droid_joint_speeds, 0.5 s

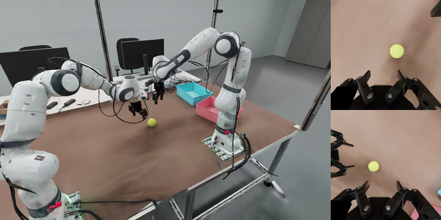R joints 14 -1 18 -132 1 131 -3, 429 -244 194, -1 2 -100, 57 -82 -3, 85. L joints -34 36 -23 -97 19 140 -8, 415 -67 112, 12 -15 -98, -85 -53 -2, 85. Camera -600 267 822, 75 -41 -52, -48 -88 0

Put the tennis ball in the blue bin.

[0.14, 0.26, 0.05, 0.07, -0.16, 0.17, 0.17, 0.01, 0.26, -0.37, -0.09, -0.48, -0.19, 0.15, 0.23, 0.00]
